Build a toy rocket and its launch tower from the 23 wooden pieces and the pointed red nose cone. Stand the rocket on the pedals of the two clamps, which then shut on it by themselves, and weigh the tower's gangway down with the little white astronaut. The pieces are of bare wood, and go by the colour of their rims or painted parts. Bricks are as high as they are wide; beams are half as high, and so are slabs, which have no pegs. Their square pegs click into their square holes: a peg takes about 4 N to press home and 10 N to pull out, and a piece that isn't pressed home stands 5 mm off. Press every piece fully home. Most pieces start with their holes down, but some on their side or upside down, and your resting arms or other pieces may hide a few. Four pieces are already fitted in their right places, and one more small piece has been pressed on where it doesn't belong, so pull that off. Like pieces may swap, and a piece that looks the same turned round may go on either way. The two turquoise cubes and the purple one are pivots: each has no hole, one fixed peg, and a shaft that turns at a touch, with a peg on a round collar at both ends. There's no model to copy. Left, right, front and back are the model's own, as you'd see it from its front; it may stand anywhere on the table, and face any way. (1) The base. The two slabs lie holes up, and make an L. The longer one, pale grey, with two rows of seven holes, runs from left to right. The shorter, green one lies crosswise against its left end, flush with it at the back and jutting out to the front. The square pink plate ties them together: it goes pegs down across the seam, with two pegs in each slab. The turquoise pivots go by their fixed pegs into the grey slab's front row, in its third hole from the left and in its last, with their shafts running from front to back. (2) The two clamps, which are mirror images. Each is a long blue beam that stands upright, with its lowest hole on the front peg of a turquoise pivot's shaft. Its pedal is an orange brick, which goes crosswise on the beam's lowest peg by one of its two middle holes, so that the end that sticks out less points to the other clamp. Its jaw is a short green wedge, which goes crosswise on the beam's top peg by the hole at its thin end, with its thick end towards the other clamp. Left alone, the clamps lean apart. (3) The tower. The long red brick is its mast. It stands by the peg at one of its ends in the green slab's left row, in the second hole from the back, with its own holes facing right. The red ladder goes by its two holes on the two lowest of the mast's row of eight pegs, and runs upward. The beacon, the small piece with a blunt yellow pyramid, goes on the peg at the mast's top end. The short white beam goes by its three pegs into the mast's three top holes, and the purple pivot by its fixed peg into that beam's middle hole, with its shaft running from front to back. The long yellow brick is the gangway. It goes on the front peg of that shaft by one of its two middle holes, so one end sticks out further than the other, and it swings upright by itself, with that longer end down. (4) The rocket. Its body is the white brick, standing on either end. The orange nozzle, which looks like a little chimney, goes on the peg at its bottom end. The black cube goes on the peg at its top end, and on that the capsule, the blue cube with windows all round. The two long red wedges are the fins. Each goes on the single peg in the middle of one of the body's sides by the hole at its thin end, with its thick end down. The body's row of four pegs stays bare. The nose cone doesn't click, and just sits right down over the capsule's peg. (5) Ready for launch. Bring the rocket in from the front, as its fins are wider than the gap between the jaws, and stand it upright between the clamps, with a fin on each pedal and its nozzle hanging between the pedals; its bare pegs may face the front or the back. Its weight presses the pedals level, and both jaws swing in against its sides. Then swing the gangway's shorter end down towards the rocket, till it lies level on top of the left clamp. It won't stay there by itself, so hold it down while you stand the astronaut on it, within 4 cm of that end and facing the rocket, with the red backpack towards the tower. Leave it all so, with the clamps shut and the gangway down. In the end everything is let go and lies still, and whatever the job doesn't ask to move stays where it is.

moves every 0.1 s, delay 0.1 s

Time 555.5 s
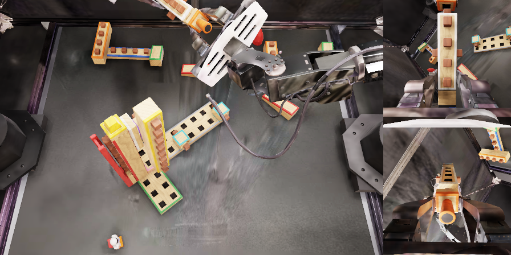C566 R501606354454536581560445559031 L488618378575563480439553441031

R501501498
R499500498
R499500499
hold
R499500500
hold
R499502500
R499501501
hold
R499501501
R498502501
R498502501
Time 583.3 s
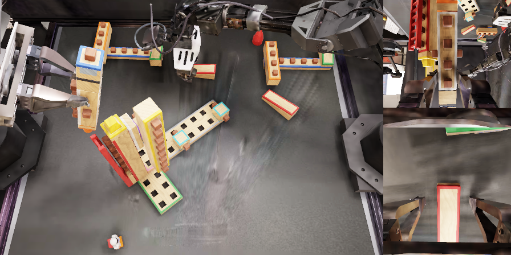C566 R498679376500600500487500401063 L459600311588548501499499600031

hold
hold
R501500500500500500460
R500499500500500500460
R500500498500500500460
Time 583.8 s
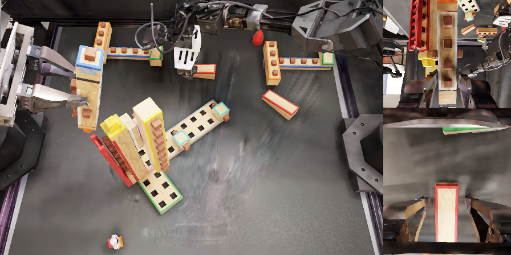C566 R498679377500600500487500401041 L459600311588548501499499600031

R499500496500500500470
R498500496500500500470
R498499497500500500470
R498500496
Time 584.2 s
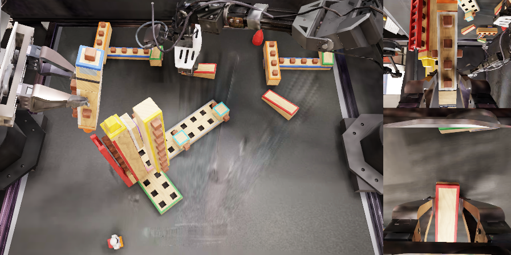C566 R498679377500600500486500401031 L459600311588548501499499600031

R499500496
R499500497
R499500497
R498500496
R498500496
R499500497
R499500496
R498499497
R500500497
R500500498
R499500498
R499500497
R499500497
R499500498
R499500498
R499488497500501500490
R498477498500502501490
R495457497501507503490
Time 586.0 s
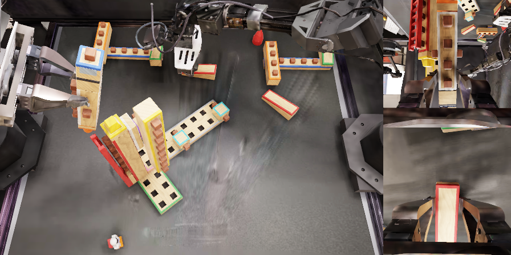C566 R499679375502600499486499401031 L459600311588548501499499600031

R493437503503513506490
R491419503505524510490 L505492509500498500490
R491412500506533512490 L511487517500495501490
R492410495506537514490 L519477534500491501490
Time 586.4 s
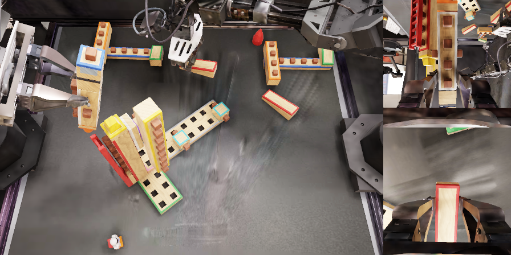C566 R498663371499600500465500406031 L460599312588548501499499600031

R494412492505538514490 L523471544500489502490
R499414491503538515490 L525467557500487501490
R503416490502538516490 L525464563499486501490
R507417490501538517490 L522464568499487500490
